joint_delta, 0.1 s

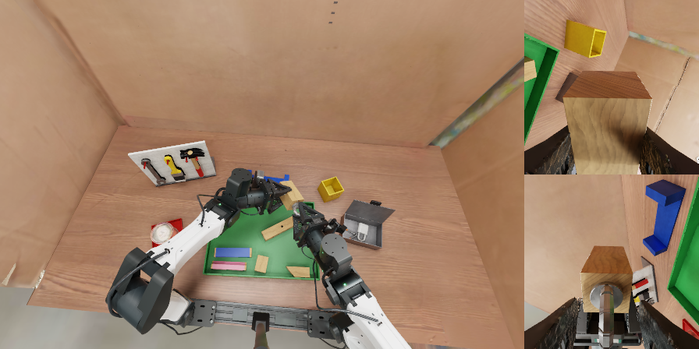R joints 29 54 27 11 2 110, 303 -91 223, 86 44 -26, -37 19 -91, 47. L joints -27 92 59 7 39 -86, 361 -48 213, 34 -87 -35, 36 -22 90, 48. Camera 62 10 881, 48 3 -87, 8 -100 1

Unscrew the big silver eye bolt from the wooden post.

R498501504499498503501 L500500500500500500456
